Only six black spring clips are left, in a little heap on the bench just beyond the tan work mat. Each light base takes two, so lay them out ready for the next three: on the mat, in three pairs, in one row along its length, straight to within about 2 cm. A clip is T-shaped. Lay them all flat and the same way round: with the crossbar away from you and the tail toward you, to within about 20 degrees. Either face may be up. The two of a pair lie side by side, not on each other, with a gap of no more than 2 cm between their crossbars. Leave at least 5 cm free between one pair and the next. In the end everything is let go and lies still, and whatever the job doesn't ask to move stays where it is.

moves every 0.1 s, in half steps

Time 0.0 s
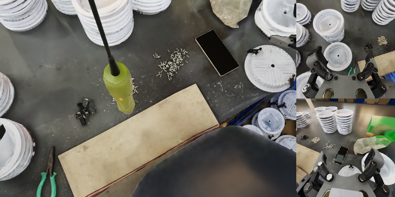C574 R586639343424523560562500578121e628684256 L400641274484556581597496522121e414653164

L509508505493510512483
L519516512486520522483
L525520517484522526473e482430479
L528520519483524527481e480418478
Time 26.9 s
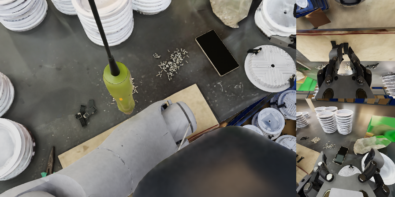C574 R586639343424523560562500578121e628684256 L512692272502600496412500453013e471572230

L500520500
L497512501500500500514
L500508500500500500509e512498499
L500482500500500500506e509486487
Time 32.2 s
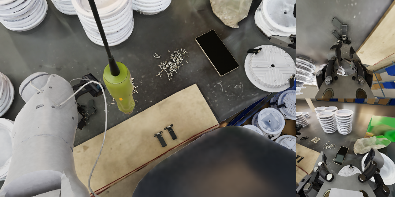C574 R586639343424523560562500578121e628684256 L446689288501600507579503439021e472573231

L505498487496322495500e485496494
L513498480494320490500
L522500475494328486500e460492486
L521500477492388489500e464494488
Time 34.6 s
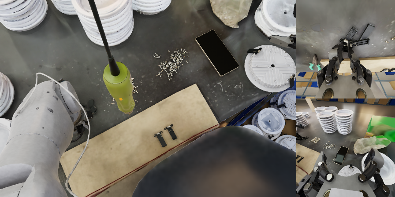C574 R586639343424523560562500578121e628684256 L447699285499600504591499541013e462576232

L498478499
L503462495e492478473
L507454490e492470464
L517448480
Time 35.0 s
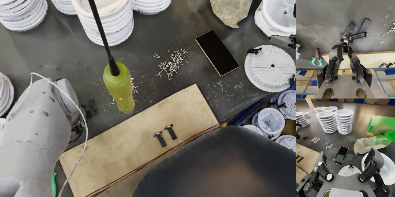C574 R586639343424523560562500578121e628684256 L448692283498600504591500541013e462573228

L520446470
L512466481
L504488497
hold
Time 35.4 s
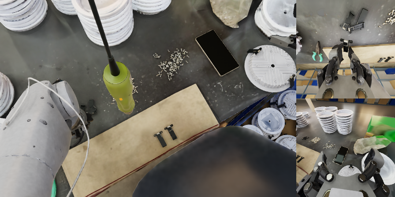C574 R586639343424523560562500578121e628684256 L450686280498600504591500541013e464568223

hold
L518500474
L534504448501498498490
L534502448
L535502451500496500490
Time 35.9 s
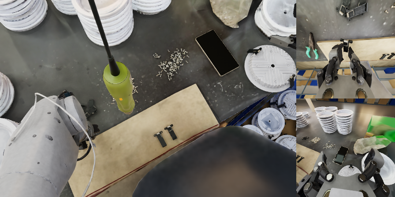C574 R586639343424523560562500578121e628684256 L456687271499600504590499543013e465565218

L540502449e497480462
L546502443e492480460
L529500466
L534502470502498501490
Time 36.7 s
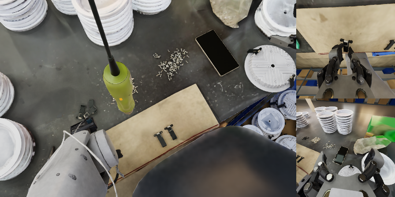C574 R586639343424523560562500578121e628684256 L472689255498600505589499546013e468559209

L560504498e505502507
L574506496499498497490
L568512504
L561514514500498500490
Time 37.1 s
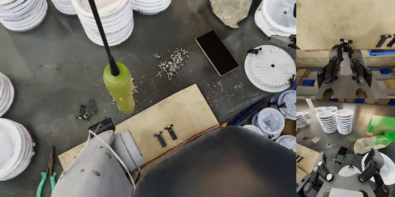C574 R586639343424523560562500578121e628684256 L486690256499600504588499548013e471560212

L544512514
L523518508
L512526507
L508524502e489514526
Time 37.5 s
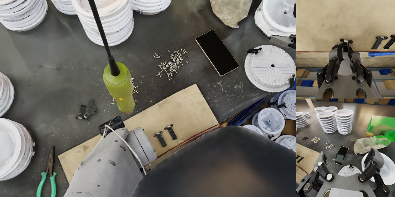C574 R586639343424523560562500578121e628684256 L490693257499600505588499548013e474562216

L504518502e483512520
L502510501500498500514
L500506500500498500508
L500480500500500500506
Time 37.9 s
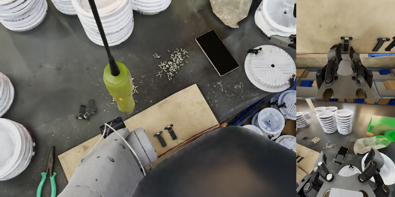C574 R586639343424523560562500578121e628684256 L491696257499600504587499549022e472564218

L499458502
L499468506
L501490507e488498493
Le488502501
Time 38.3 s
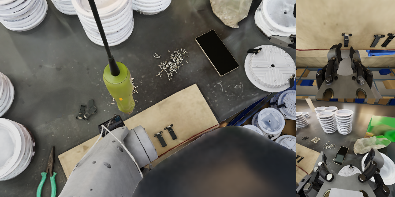C574 R586639343424523560562500578121e628684256 L491691257499600504587499549022e471562214

hold
hold
hold
L470498498502512501500
L440498493502522501500
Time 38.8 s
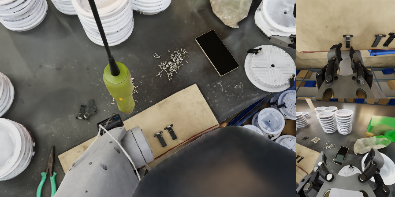C574 R586639343424523560562500578121e628684256 L487690257499600505590499543022e468562214

L444500491500518500500
L444498500498516499500
L434498506498520499500
L429498510500518500500e453508491
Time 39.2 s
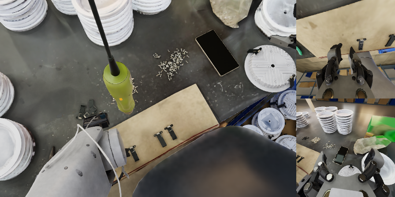C574 R586639343424523560562500578121e628684256 L476690258499600505595499530022e463562211

L433498519500518500500e454512498
L440498532500520500500
L447498533500518500500
L454498541500522500500
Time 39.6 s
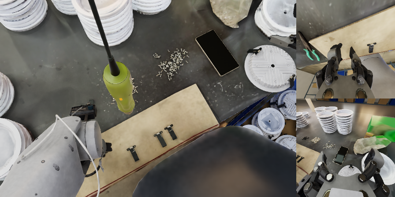C574 R586639343424523560562500578121e628684256 L462689264500600505599500513022e455564212

L455498551500526500500
L471500539500516500500e475520518
L478502538498518499500e475522521
L483500550498528499500
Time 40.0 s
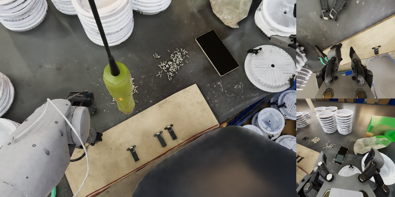C574 R586639343424523560562500578121e628684256 L456689273501600505600499495022e452568217

L484498557500532500500
L489500551500532500500
L491500547500530500500
L496500543500532500500e487526525
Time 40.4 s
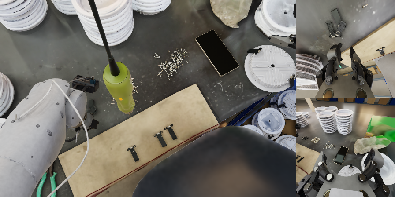C574 R586639343424523560562500578121e628684256 L453688284502600505596500472022e451572223

L498502538500532500500e484524521
L502502535500530500500
L500500521500518500500
L501500516500518500500
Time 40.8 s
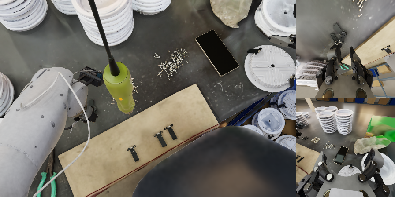C574 R586639343424523560562500578121e628684256 L453688290502600505589500454022e449576226

L500500518500526500500
L501502516500518500500
L502502514500516500500
L502500513500520500500
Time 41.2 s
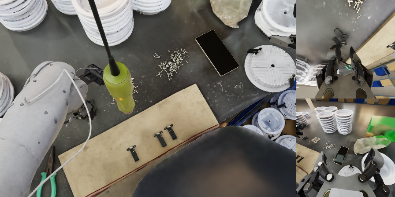C574 R586639343424523560562500578121e628684256 L453688293503600504581500442022e449578228

L502500513500518500500e489514508
L502502510500512500500e488512505
L503502508499514497500
L502500510498518499500
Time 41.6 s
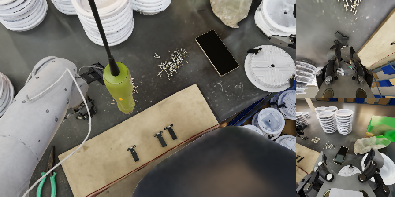C574 R586639343424523560562500578121e628684256 L453688295503600503574500432022e448580229

L502500513500520500500
L503500508500514500500
hold
hold
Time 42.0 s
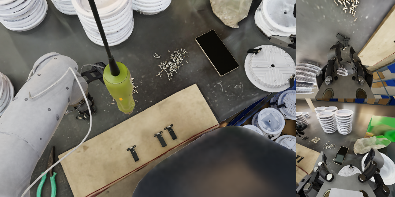C574 R586639343424523560562500578121e628684256 L453688297503600503568500427022e448581230

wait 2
L504520502
L505538503
L504540500
L500532500
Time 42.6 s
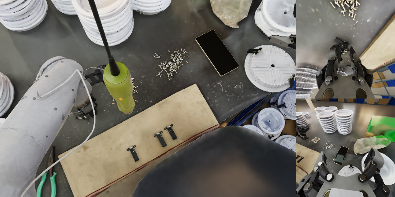C574 R586639343424523560562500578121e628684256 L454694297504600503568500427022e448583232

L497524501
L498518499
L498512499
L500510500e490510502
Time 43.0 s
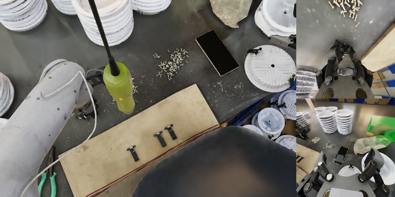C574 R586639343424523560562500578121e628684256 L454697297504600503568500427022e448585234

L498506499500498500479e491508500
L500502500501498498479
L498500499500498500488
L498500499500498500488
L498500499500500500488
L498490499
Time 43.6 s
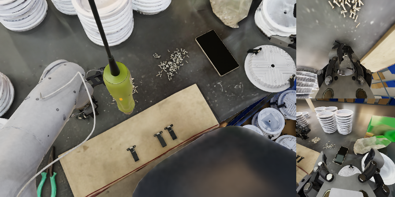C574 R586639343424523560562500578121e628684256 L454698297504600503568500427013e447585233

L498482499
L500468500
L503458499
L505448496
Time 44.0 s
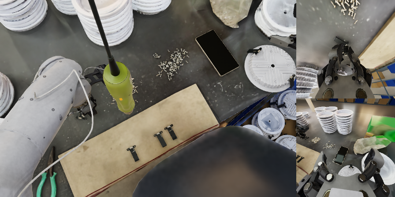C574 R586639343424523560562500578121e628684256 L454691297504600503568499427013e447583231

L506444492
L505464496e489488483
L502488501e488500493
hold
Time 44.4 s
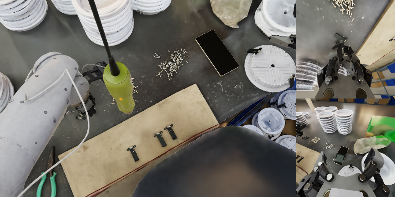C574 R586639343424523560562500578121e628684256 L455686296504600503568500427013e446580228

hold
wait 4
L488500471
L478502443
L476500442
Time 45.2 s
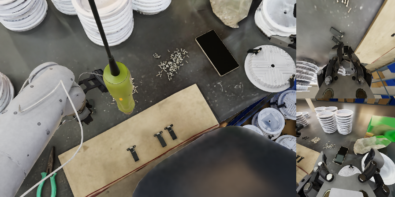C574 R586639343424523560562500578121e628684256 L452686289504600503568500427013e443578223

L479500441
L480500435
L479502428e461490441
L487500455e469498461
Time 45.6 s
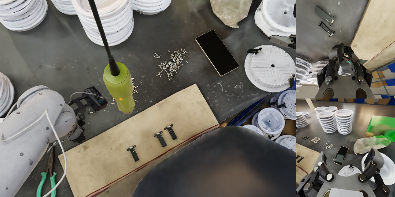C574 R586639343424523560562500578121e628684256 L448687277503600503568500427013e437575213

L497500453
L496500439500504500490
L495502432
L501502446500518500490
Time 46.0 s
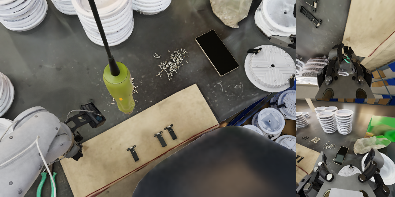C574 R586639343424523560562500578121e628684256 L447687265503600503565500424013e433574205

L508502459500534500490e472510463
L517502464500538500490e470514466
L522502466499536497490
L528502472499538497490
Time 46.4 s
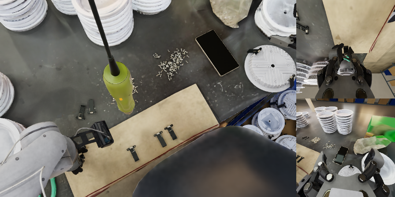C574 R586639343424523560562500578121e628684256 L450688258504600501542500409013e429575199

L532500478501538498490
L536500483501538498490
L538500488500538500490
L540502492498538499490
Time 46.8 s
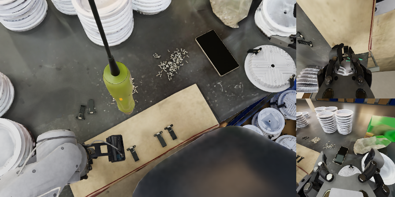C574 R586639343424523560562500578121e628684256 L457688256504600501516500401013e427577198

L541502495498540499490e490516515
L540502496498540499490e489518517
L542502497499538497490
L541504499500538500490
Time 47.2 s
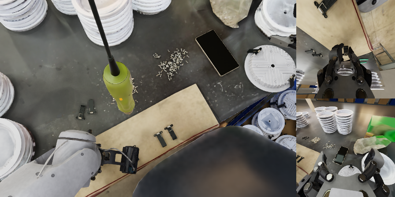C574 R586639343424523560562500578121e628684256 L465688256504600499487500401013e426579202

L541504499500538500490
L542504497498540499490
L540504496498540499490
L539504495498538499490
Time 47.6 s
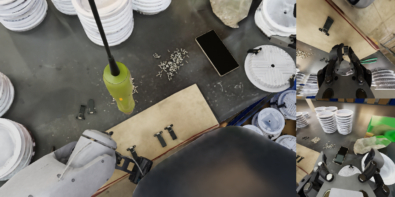C574 R586639343424523560562500578121e628684256 L473689256503600498460500409013e426582207

L538506497498538499490
L533506497498540499490e511502526
L529506497498540499490e513500523
L520506497499538502490
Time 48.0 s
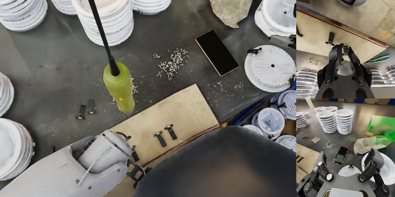C574 R586639343424523560562500578121e628684256 L479690256503600497435500424013e427583212

L520508497500538500490
L516510495498538499490
L509512496497538501490e518490514
L504514497499530502490e516492513
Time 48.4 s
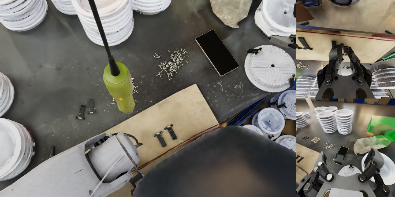C574 R586639343424523560562500578121e628684256 L483692255503600496417500445013e429583215

L500514500499524502490
L499516497499512502490
L499516497e527478509
L500510496498500499514e537466503
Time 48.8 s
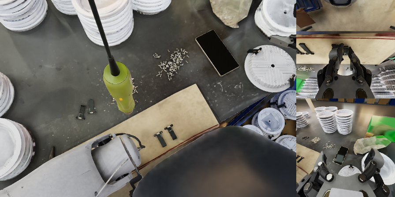C574 R586639343424523560562500578121e628684256 L483695256503600496413501451013e431583217

L493504496499500502509
L496480498499500502506
L498458499e531454471
L498468504e528460476
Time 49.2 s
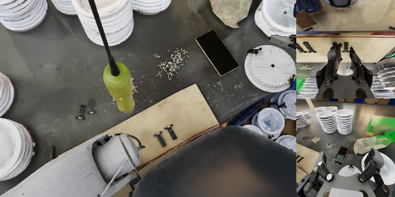C574 R586639343424523560562500578121e628684256 L483691255503600495412500452022e436576214

L493488505
hold
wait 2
L476500519500502500500
L456500540500506500500
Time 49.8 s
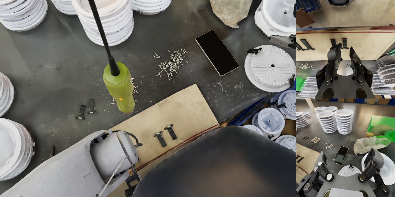C574 R586639343424523560562500578121e628684256 L481690256502600495412499453022e437575213

L457500543502504501500e515488501
L462500543500504500500e529482506
L451496551501506503500
L451496555501504503500
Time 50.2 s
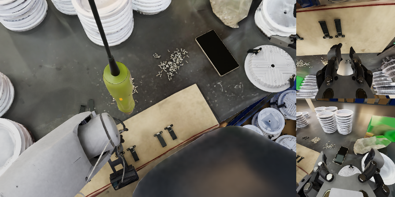C574 R586639343424523560562500578121e628684256 L471689268501600496409500457022e440574215

L460500556500506500500
L462500559500508500500
L471500543
L473502542500506500500
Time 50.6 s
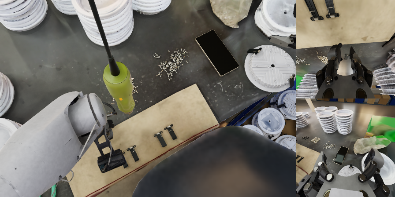C574 R586639343424523560562500578121e628684256 L464689278501600496407500462022e441576219

L471502550500510500500
L469500554499508502500
L476500551499508502500
L479502545500510500500
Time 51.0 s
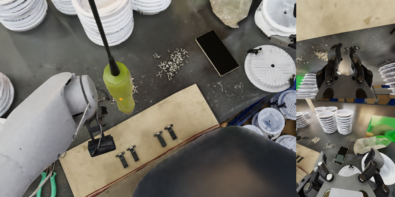C574 R586639343424523560562500578121e628684256 L459689288501600496405499469022e443579224

L480502542500510500500
L483502536500508500500
L487502534500510500500
L492502519
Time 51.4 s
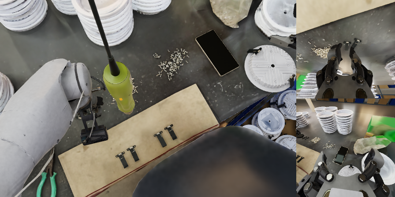C574 R586639343424523560562500578121e628684256 L456689296501600496403500476022e444582228

L493502517500504500500
L493502517500508500500
L493502514
L494502511499504502500
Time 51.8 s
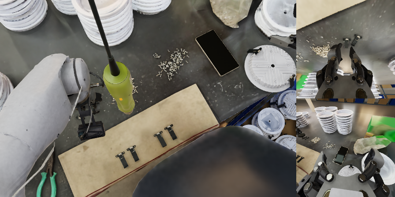C574 R586639343424523560562500578121e628684256 L455689299500600496402499479022e445583230

L496502512499506502500
L496502512500506500500
L496502507
L496502507498504499500
